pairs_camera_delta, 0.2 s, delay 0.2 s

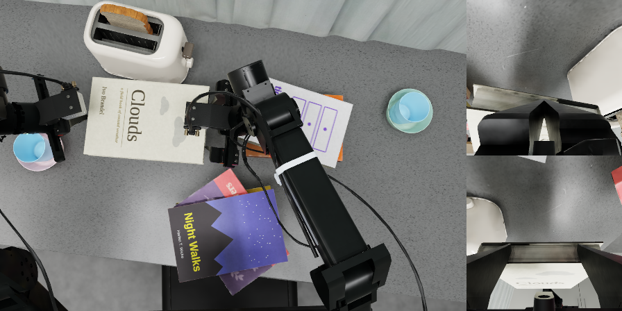R -44 -59 769, -55 4 84, -8 99 -10, 83. L -309 -78 766, 54 -9 84, -28 -96 7, 0. Camera 961, 2 -10 -99

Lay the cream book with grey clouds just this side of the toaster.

R: position x=-110 y=+4 z=+27 rotation rx=+2.3 ry=-9.0 rz=-5.8 grip=+1 | L: position x=+3 y=+4 z=+49 rotation rx=-1.4 ry=+9.8 rz=+0.5
